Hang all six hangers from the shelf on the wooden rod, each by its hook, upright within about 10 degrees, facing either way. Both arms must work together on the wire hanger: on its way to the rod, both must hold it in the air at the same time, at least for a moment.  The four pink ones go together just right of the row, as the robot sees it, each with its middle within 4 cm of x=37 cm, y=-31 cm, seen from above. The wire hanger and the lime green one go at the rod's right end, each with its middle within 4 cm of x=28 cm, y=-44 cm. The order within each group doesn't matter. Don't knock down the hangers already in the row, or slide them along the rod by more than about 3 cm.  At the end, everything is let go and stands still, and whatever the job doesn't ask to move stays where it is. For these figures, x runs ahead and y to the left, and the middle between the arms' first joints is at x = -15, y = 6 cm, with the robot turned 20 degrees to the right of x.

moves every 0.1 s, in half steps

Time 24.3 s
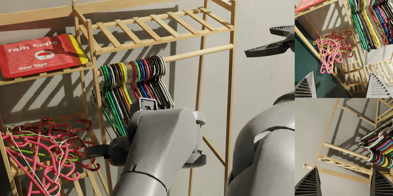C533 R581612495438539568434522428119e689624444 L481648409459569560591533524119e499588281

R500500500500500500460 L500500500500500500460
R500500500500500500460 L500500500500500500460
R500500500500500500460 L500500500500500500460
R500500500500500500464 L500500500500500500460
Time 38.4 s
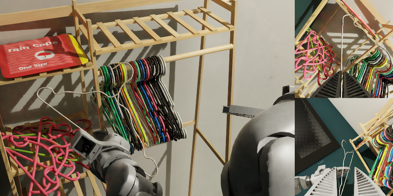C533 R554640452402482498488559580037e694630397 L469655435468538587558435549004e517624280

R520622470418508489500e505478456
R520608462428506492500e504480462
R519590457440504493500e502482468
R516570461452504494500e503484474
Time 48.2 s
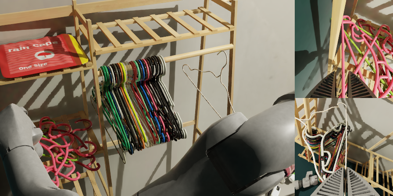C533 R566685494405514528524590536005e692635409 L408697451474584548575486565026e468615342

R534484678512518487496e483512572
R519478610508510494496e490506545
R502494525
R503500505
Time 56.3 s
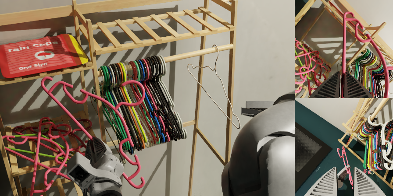C533 R567641456400494506499582558037e701616390 L467662438477513596572435526007e515626282

L544508528502508492493e491510510
L586510551505514483493e484520523
L623510569507522475493e477528531
L655508578508528471493e471534540
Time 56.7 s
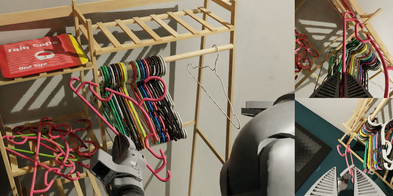C533 R567641456400494506499582558037e701616390 L484665447488513598566427518007e513629285

L679504575507530467493e469536546
L692500564505534466493e468534550
L694496548504534468493e468530550
L686492530501534471493e469526548
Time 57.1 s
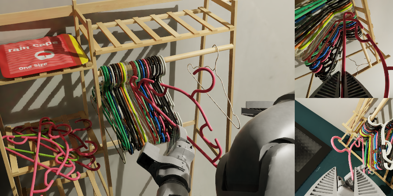C533 R567641456400494506499582558037e701616390 L530667460518509598544410500007e507637296

L665490516498530475493e472520542
L642494504497526479493e478516538
L604494496498520485493e482510528
L559496497498512491493e487506517
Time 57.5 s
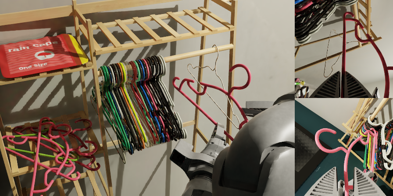C533 R567641456400494506499582558037e701616390 L555666460534507594531405496007e504640302

L523498500499506498493e494502509
L504500501
hold
hold
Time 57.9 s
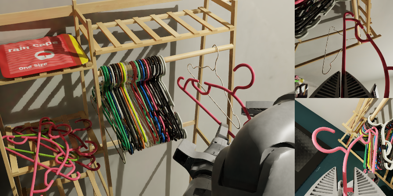C533 R567641456400494506499582558037e701616390 L558665460536506593530405495007e503640303

hold
hold
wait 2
R498498501499500498500e503496503
R491494502500498494500e507492512
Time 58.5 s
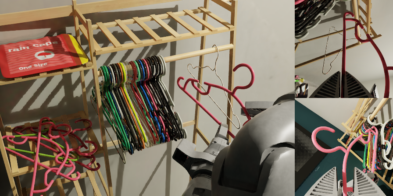C533 R566641456400495506499581558037e701615390 L558665460536507593530405495007e503640303

R491490502500496494500e508490517
R496494499e503496511
hold
hold
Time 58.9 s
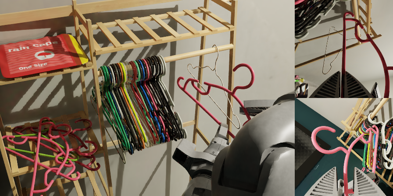C533 R565641456400498504501581558037e702614392 L558665460536507593530405495007e503640303

hold
hold
hold
hold
R499500502498500499463
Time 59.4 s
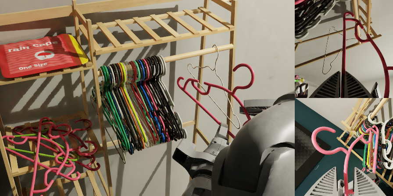C533 R565640456400498505501582558027e702614392 L558665460536507593530405495007e503640303

R499500502500500500463
R500500500500500500484
R501498498500500500493
R499498498500500500493
R498498499500500500493
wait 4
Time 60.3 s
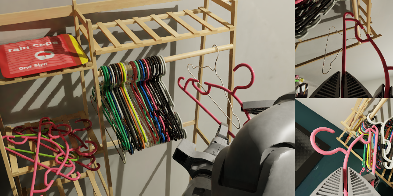C533 R565640457400498505501582557008e702614392 L558665460537507593530405495007e503640303

L500500500500500500521
L500500500500500500521
L500502500500500500516
hold
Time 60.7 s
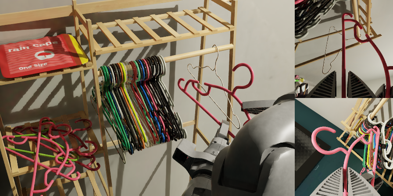C533 R565640456400498505501582557008e702614392 L558665460537507593530405495026e503640303

hold
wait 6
L495494503503502505500e498500501
L483484508510508523500e486494507
L464478511519516546500e470484513
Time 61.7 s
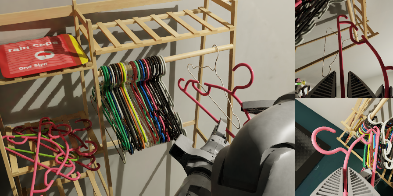C533 R565640456400498505501582557008e702614392 L555663461539506592540409489026e500639304

L445484513520522565500e456474518
L416500513514524580500e449466520
L381514512508522589500e447460519
L341522508500516589500e450456518
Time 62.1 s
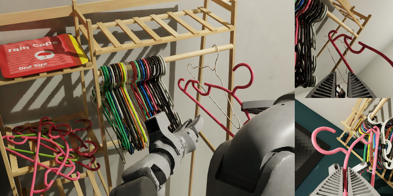C533 R565640456400498505501582557008e702614392 L532664464545523586580447472026e491632307

L303516503492506585500e457454514
L284500496489496576500e465456509
L292484487486488561500e472462505
L331474483489486543500e481470503
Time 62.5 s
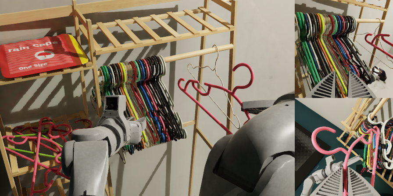C533 R565640456400498505501582557008e702614392 L489662462524547585597491478026e485624309

L394478487493490525500e489480501
L456492493497496510500e496492501
L488500497
L496502499
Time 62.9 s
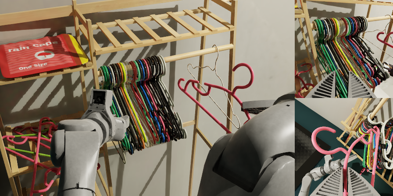C533 R565640456400498505501582557008e702614392 L480659461518550585598497481026e483622309

L496502499
L496502499
L496502499
hold
L483512502496498501500e494500507
L442542508489492503500e485502525
L391578513480486507500e473502549
L349602510472482511500e463498569
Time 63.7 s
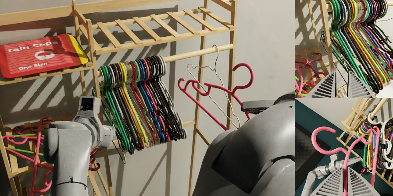C533 R565640456400498505501582557008e702614392 L465673462510561579599499488026e480622316

L320608501467478514500e458490582
L308602483463474515500e456482588
L309582465461474517500e457472586
L324554454464476518500e463464577
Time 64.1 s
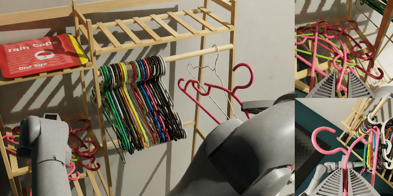C533 R565640456400498505501582557008e702614392 L434695456493579561600507502026e472620331

L356526456473478516500e472466559
L409506470483486510500e482476537
L459494489495494505500e492488516
L491492502
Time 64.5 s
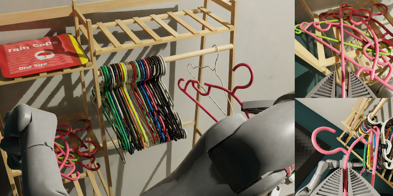C533 R565640456400498505501582557008e702614392 L414698449481586548598516510026e469615339

hold
hold
hold
hold
hold
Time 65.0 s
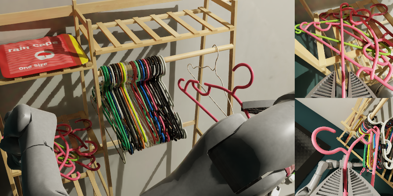C533 R565640456400498505501582557008e702615393 L414698449481586548598516510026e468615339

hold
R499504504e498506501
R489512518502502499493e492522506
R475520539505506497493e484542512
R463528556505510495493e476560521
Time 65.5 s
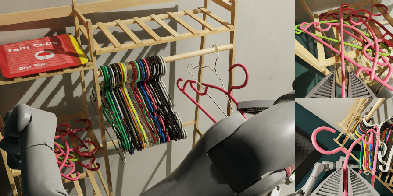C533 R562644462400500508505581558008e699620395 L414698449481586548598516510026e468615339

R453532570508510494493e465574530
R443530584510512494493e456584540
R434526594510512492493e448588550
R426520601512512493493e438588562
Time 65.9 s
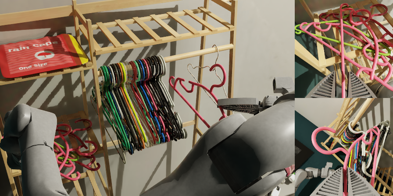C533 R551652479402506517515578560008e691635403 L414698449481586548598516510026e468615339

R422512602512512493493e432582569
R419502603513510491493e429572575
R421492597513510491493e428562578
R425484590515510491493e431548575
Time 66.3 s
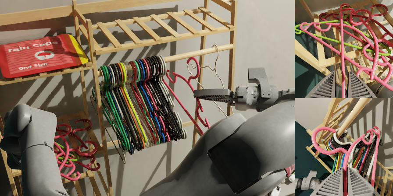C533 R537655497404511525525574563008e679648415 L414698449481586548598516510026e468615339

R434480580514508493493e436536570
R446476566512506493493e445526560
R460480550510504494493e457516547
R474484528507502498493e474510530
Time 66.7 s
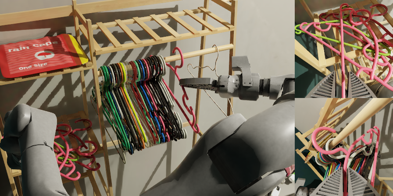C533 R526652511406514531532568566008e669654427 L414698449481586548598516510026e468615339

R486492513e488504513
R493498502
hold
hold
hold
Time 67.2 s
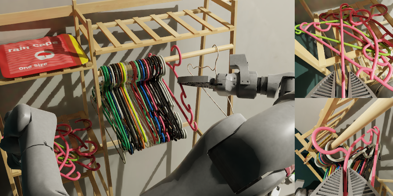C533 R525652511406514531532567567008e667654428 L414698449481586548598516510026e468615339

hold
hold
hold
R497504505494500498493 L501508504501500498496
R493506513489500495493 L500514508
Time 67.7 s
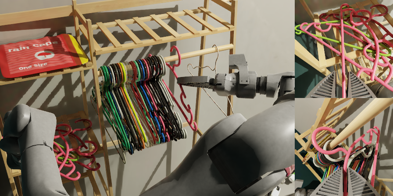C533 R525653513406516531533568565008e667654429 L414698450481585549598516510024e468615339

R491504510488500497493 L500516508499498498500
R492502506492498498493 L500514508
R493504502490498497493 L497514505
R493504502490500497493 L497516503
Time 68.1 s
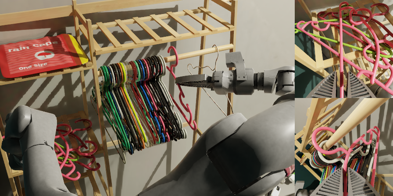C533 R523654515407521530535571561008e665654433 L414701452482586548598514511023e468616342

R494502500492500498493 L495512503500498500500
R496504499492498498493 L495510503
R497504497492498498493 L497510503
R497504497494500498493 L495510503
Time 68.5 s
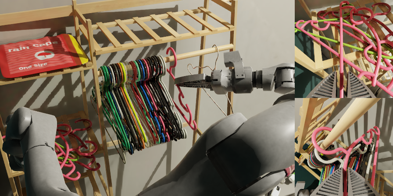C533 R523655515407524529536573558008e664654435 L414702453482586548598514512023e469617343

R497504495494500498493 L495510503e496492507
R497504495494498498493 L495508503e496492507
R497502495 L494502500
R497502497496500499493 L496504499
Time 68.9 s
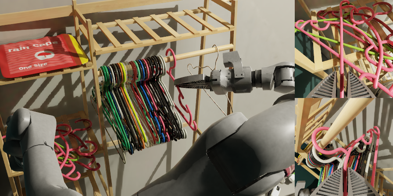C533 R523657515408526528538574556008e663654436 L413703454482586548598514512023e468616344

R497502495 L498508499
R498500493496498501493 L499508502
R498502491494498500493 L498508501
R500502494 L496508501
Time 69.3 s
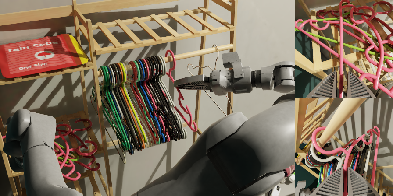C533 R523658515408527527538575554008e663654436 L413704454482586548598514512023e468616344

R499502496496500499493 L498508499
R499504496 L498506501
R500502494496498499493 L498508501
R500502494494498498493 L498508501
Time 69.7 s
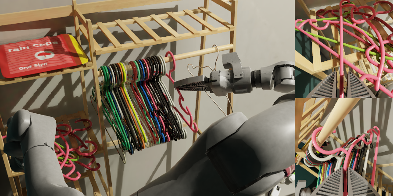C533 R523659514408529527539576553008e663653437 L413705455482586548598514512023e468617345

R499502496 L498508499
R499502496496500501493 L496506499
R499502496 L496506499
R499500496 L498504499
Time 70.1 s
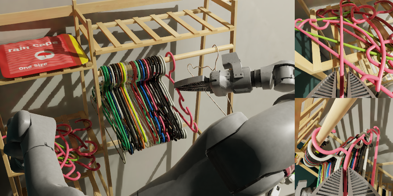C533 R523659514408530526539576551008e663653437 L413706455482586548598514512023e468617345

L498504499
L499504498
L499504498
hold
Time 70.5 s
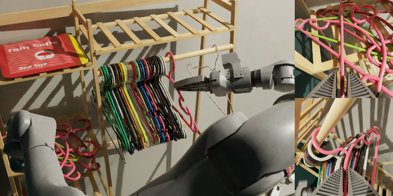C533 R523659514408530526539577551008e663653437 L413706455482586548598514512023e468617345

hold
hold
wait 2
R500502500500500500531 L500500500500500500477
R500502500500500500531 L500500500500500500477
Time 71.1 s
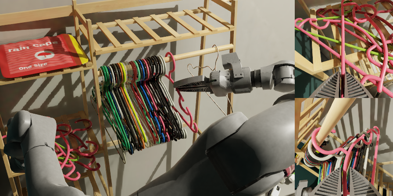C533 R523659514408530526539577551016e663653437 L413706455482586548598514512008e468617345

R500500500500500500522 L500500500500500500492
L500500500500500500492
L500500500500500500492
hold
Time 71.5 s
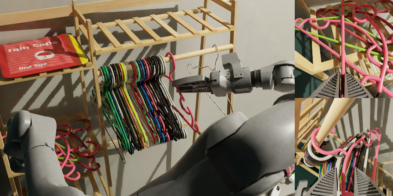C533 R523659514408530526539577551037e663653437 L413706455482586548598514512008e468617345

hold
hold
hold
R525484500 L500484500
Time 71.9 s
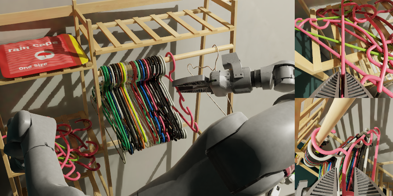C533 R523658514408530526539577551037e663653437 L413706455482586548598514512008e468617345

R549470502 L500468500
R546470483499500502500 L509460488503494495493
R533476461497500505500 L521458476507488489493
R535470445496502509500 L536466456507482487493
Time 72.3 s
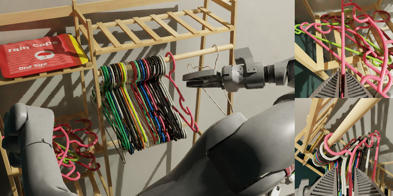C533 R532651510407527526537578550037e670651431 L415697452482584551598510518008e469617340

R541462438495504511500 L549464447510480486493
R545458429492504514500 L561468439510480484493
R548454426492504516500 L571468440511478482493e536532427
R550454426490504514500 L577468442511478482493e533510420
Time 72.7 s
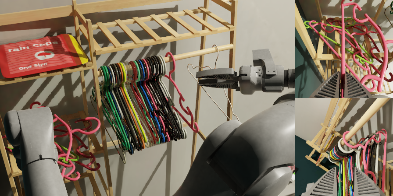C533 R541641496406518527530584546037e676650414 L426687443483581557594496534008e476624326

R552452427490506514500 L567454435512476485493
R551454424492506514500 L566446430514474487493e552518410
R552452427492506516500 L574450430516476488493e563532415
R554452429492504514500 L576452437518476488493e572530413
